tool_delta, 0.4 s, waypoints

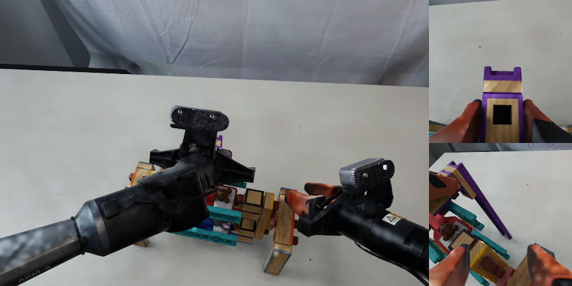R 146 499 235, -57 50 65, 82 39 43, 44. L -9 504 310, 14 71 69, 98 0 -20, 31. Camera 758, 0 83 55, 100 0 0

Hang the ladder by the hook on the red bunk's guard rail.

R500500500500500500501 L495501503500500500469
